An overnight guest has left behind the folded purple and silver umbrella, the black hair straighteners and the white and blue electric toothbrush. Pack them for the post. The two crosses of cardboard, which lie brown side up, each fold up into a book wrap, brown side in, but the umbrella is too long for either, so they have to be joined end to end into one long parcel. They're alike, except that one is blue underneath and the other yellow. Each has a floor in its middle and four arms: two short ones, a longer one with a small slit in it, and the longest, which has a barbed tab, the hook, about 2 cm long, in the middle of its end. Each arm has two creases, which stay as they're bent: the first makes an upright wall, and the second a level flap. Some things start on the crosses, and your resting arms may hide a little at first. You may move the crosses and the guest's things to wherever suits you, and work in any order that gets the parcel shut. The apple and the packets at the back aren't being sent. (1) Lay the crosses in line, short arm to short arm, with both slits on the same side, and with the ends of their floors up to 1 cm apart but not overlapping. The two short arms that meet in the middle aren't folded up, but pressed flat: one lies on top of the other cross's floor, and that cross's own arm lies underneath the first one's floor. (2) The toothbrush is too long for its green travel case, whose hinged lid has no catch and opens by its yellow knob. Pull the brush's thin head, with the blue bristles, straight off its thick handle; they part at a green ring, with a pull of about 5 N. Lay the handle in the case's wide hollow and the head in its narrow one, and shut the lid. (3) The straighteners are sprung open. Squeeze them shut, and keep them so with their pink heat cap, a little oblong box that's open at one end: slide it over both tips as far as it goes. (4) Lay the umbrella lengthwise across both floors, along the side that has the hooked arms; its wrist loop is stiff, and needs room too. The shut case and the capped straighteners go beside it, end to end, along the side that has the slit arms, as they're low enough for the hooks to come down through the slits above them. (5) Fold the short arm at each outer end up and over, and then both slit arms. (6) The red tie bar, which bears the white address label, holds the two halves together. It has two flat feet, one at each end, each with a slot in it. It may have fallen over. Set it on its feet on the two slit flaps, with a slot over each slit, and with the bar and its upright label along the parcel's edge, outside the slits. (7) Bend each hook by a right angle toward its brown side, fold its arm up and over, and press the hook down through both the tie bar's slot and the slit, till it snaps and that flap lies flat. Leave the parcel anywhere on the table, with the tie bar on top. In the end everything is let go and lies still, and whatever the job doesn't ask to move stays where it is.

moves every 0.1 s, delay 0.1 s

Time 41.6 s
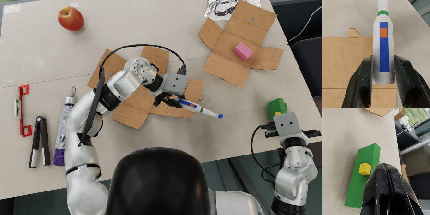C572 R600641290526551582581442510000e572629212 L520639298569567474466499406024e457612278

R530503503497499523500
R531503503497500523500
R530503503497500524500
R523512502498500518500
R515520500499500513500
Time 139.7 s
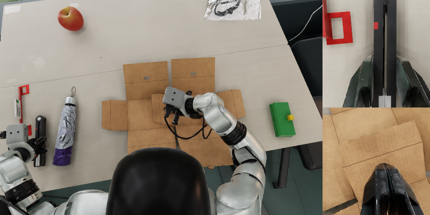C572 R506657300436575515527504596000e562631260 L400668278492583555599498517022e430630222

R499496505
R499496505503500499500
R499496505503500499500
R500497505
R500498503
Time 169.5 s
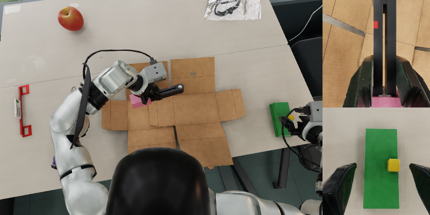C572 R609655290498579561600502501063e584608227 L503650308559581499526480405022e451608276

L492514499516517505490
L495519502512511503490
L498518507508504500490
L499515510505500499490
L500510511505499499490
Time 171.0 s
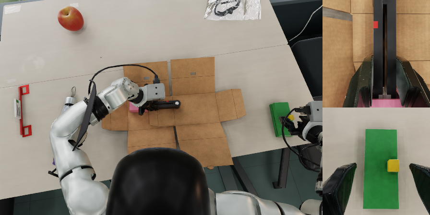C572 R609655290498579561600501501063e584608227 L501666305556583499506495400022e448615274

L498498509503497500490
L498498509503497500490
L498498509503497500490
L498498508502498500490
L499498506
L500498503
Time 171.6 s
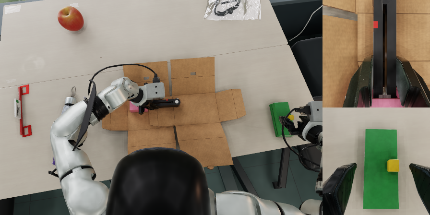C572 R609655290498579561600501501063e584608227 L501666306556583501507497400022e448615274

L500498502
L500498501
L500498501
hold
hold
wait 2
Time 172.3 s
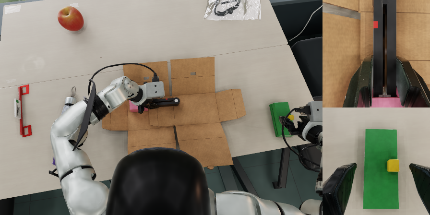C572 R609655290498579561600501501063e584608227 L501666307555583502508497400022e448615274

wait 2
R499510501 L501500500500500500517
R498521503 L500500500500500500517
R499527503 L499488500500500500513
R500528501 L498476499
R501523500 L498469498
R500520500 L499469496
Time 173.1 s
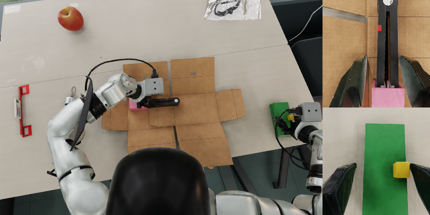C572 R609663292497579562600502502063e584613229 L500660308555584504508500400038e447612274

R501513499 L494477498501492500532
R500507498 L489484501504485501532
R500503498 L487488502507481502518
R498503499 L486489501507480502500
R498502500500501501476 L484490501507480502500
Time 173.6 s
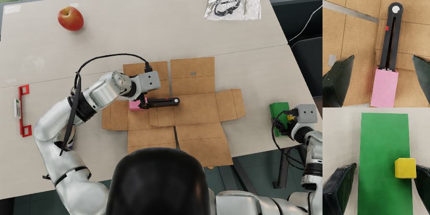C572 R609666292498579561600501501063e583615230 L496650310552583520525507403070e443608272

R498502500500501501476 L482490501507480501500
R498502500500500501488 L480491500508480501500
R499502500500500501489 L478491499508479500500
R499502499500500501489 L476490497508480499500
R499501499500500500489 L474490497509480498500
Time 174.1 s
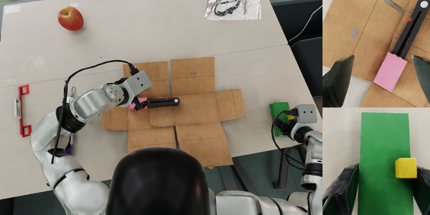C572 R609666292498579561600501501052e583615230 L487646311540579546554520418070e438612267

L472492495509481497500
L469492494509481496500
L467494490509481495500e474497464
L464495489509481494500e472490457
L467497486507483492500
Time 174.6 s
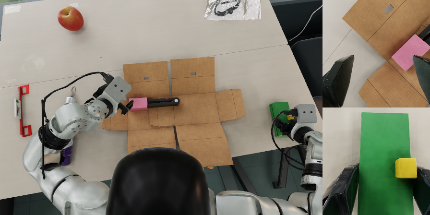C572 R609666292499579562600501501052e583615230 L472644309525570567577527443070e431618256

L471498485507485490500
L474495489507488493500
L473494490507489494500
L469495489506488494500
L464499485504487494500
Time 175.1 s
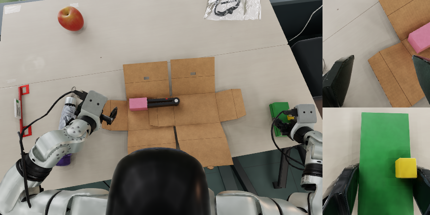C572 R609666292499579562600500501052e583615229 L458645301517565574591520462070e424616236

L463497486504488495500
L462500484503489496500
L461504480501489496500
L474503486500492498500
L474504486499493498500
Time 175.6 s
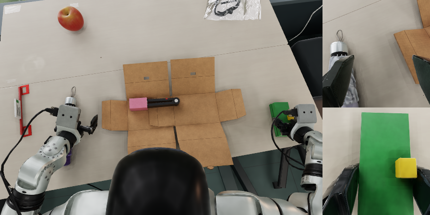C572 R609666292499579562600500501052e583615229 L443646294509561579597511480070e426620218

L471509481497492496500
L465513476496490495500
L475508483497493497500
L478507485497494498500
L481509485497495497500
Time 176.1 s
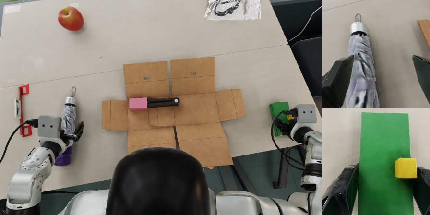C572 R609666292499579562600501501052e583615229 L432647288505561579599505490070e429621210

L481510484496495497500
L484509486496496498500
L486508487496496498500
L488508488497496498500
L490508489497497499500
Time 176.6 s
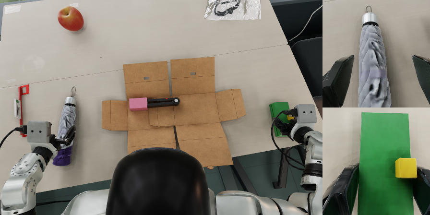C572 R609666292499579562600501501052e583615229 L426649285503561579600501495070e431620207

L490508489496497499500
L490508488496497499500
L490508488496497499500
L493508490497498499500
L496507492497498500500
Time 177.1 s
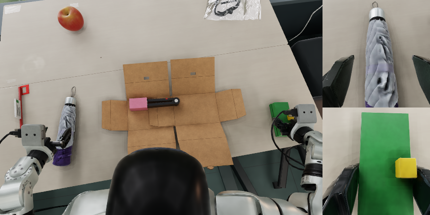C572 R609666292499579562600501501052e583615229 L423649283502562579600499498070e432620205

L497507492497498500500
L498507492496499500500
L499507493496499500500
L499507493496499500500
L500505495
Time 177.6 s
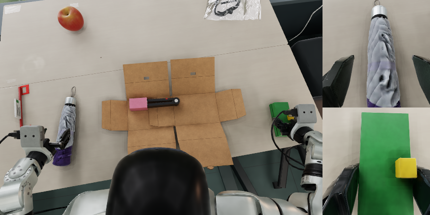C572 R609666292499579562600501501052e583615229 L422650282501562578600499499070e432620205

L500503497
L501502498
hold
hold
hold
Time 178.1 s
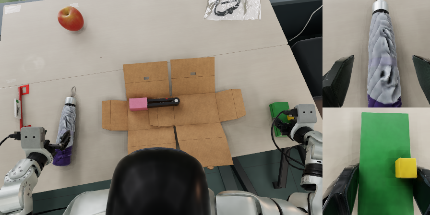C572 R609666292499579562600501501052e583615230 L422651281501564577600499500070e432619204

hold
R493489507500497500490 L501509500
R485478514500494501490 L502517501
R484476516501494500490 L500517501
R480473525503492499490 L499515501
R477472532505489498490 L499514502
R473471535505488498490 L499514503
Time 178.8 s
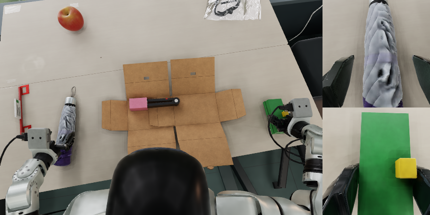C572 R602662296492581558600504508052e584613232 L423657281501564577600498499070e433621204

R483480522503491498490 L498509502
R483481521503491497490 L498507501
R480479524503489497490 L499507501
R473474530504486497490 L499508502
R470477526504483497490 L499506501
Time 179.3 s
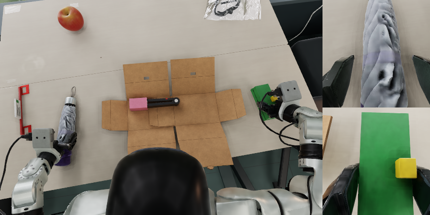C572 R591656307482580557597505524052e583612239 L423661282501564577600499500070e433623205

R468481521503481497490 L499503501
R474484516503484498490
R473484513504482498490
R470485511505480498490
R466485507506476498490 L499499500500499500460
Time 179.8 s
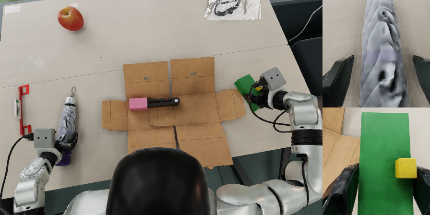C572 R578653313468581550588506547052e581611246 L423662282501564577600499500070e433624205

R465487503506475499490 L499499500500499500460
R467488500506475499490 L500500500500500500473
R467487500506475499490 L500499501500500500487
R468487501506474499490 L500499501500500500489
R468488501506474500490 L500499500500500500489
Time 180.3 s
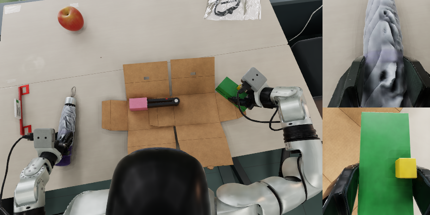C572 R563652311451580536566507574052e580611249 L423662282500564576600499500040e433624205

R471490501506475500490 L500499500500500500489
R473491501506476499490
R474490503506475499490
R474490503506475500490
R476491503505476500490
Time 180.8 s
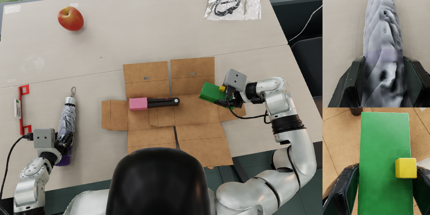C572 R549652310440578516534507594052e577613255 L422662282500565576600499500040e433624205

R476492503505476500490
R476497503506475499490
R477502503506475499490
R485510504505483499490
R494513505505490500490
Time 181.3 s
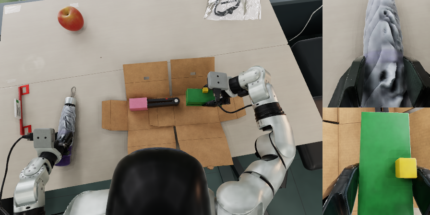C572 R537655309436577495500507600052e570616263 L422662282500565576600499501040e433624205

R499512506505495500490
R498508507505496500490
R499505507505497500490e496496505
R499502507505498500490e498494504
R498499507505499501490
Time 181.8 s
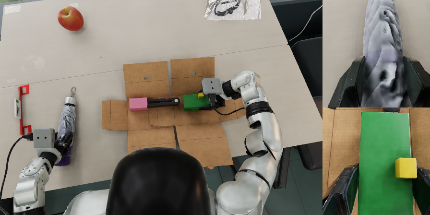C572 R537664308438578490493507599052e566619266 L422662282500565576600499501040e433624205

R497497508505499501490
R498498508505499501490
R498501508505499501490
R498501507504500500490
R498500506503500500490
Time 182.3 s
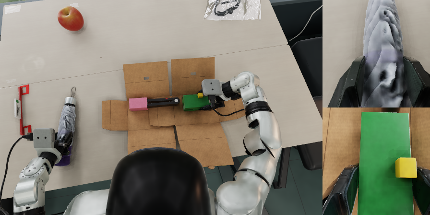C572 R536665309437577491491504600052e565619267 L422662282500565576600499501040e433624205

R498500505
R498500504
R498499504
R498499504
R499500503
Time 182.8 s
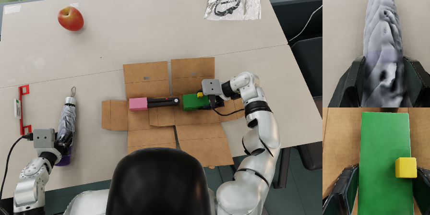C572 R536665309436577492491503600052e564619267 L422662282500565576600499501040e433624205

R498500503
R498499504
R499500504
R499500503
R499499503
R498499503
R499500503
R499500503502500499514 L500486500
R499500503502500499511 L500472500
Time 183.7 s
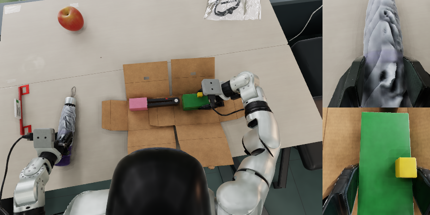C572 R536665309436577492492504600053e564618267 L422662282500565576600499500040e433624206

R500485502502499500506 L512464505501503500490
R500470503 L524464510502506500490
R500465503501499502500 L535474512501508500490
R498466503 L537483512501509500490
R498469503 L537490511500509499490
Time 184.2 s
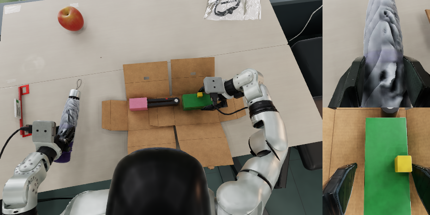C572 R537660309438578491493505600062e568616265 L431649285506565576600500492040e430620208

R512472504506503503500 L537493510500510499490
R522474506510507505500 L540495510499511499490
R528475507512508507500e519486483 L539497509499512499490
R529475508514509508500e517486484 L540498508499513499490
R532476507514510508500 L540500508499515499490
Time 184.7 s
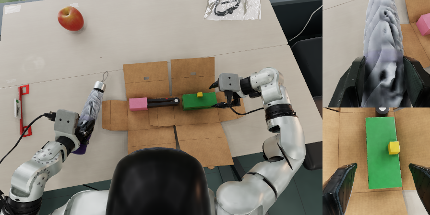C572 R546651309435576502501498600062e573612261 L448645289519564574597501475040e426620217

R528479506512509507500 L535500507499513498490
R530479508513511507500 L534501507499514498490e493488523
R534478508514514508500 L536501507499516499490e494486526
R529481507512512506500 L528501507499513498490
R529483507511513507460 L529502506499513497490
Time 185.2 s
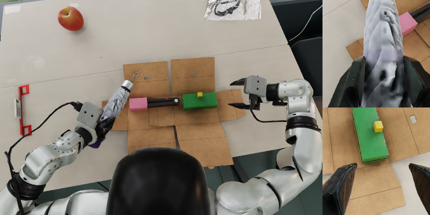C572 R560646309431568524518485597062e578610254 L465644292537565567587501451040e423615229

R532486506511515509460 L530504506499516499490
R537492504509519510460 L536502507500520499490
R534496503508520511472 L534505506499520500490
R526504501504520511486 L531508504498519501490
R522509500502520511500 L530509502497520501490
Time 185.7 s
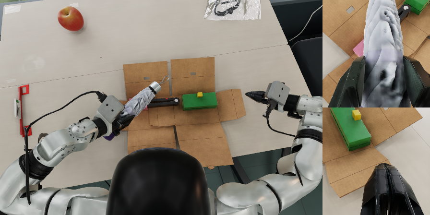C572 R573647309431556546544482588000e579613250 L481643294556563554569500428040e424614241

R516515499500519511500 L528509501497520501490
R512519499498518512500 L526507502499520502490
R508524498496518512500 L525505503500520502490
R506525498495518512500 L525504503501521502490
R506514499497512507500 L525503503501521501490
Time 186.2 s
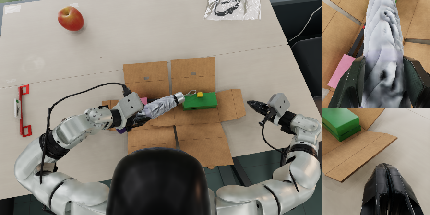C572 R578659305437549561569498573000e579619245 L495645293570564531541498409040e430618254

R503501503500505503500 L525503503501521501490
R504494504 L525509503501520500490
R504494504 L524516504502520500490
R504495503 L515522504502513501490
R504495503 L506521505503506501490
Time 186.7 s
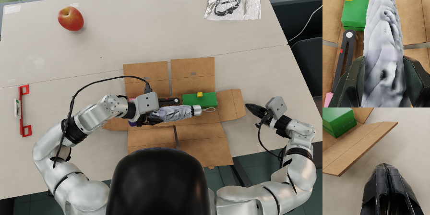C572 R579663305439548563573504568000e579621244 L505650292577564506511497401040e436620262

R502496502 L502518505503502501490
R501496501 L503513505503501500490
R501497501 L504505505503501499490
L503504504503501499490
L503503504503501499490
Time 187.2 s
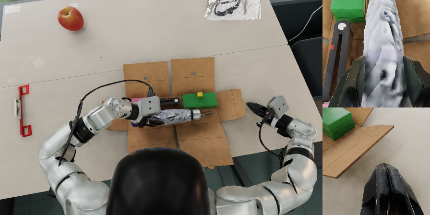C572 R579662306439547564574503568000e579621244 L506658293576565505509497400040e438623262

L504505504
L504504504
L504504504
L503504504
L503503504
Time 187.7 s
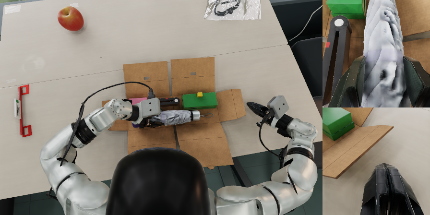C572 R579661306440547564574502568000e579621244 L506661293577564505508497400040e438625261

L502501504
L502500503
L501500503
L501500503
L502500503
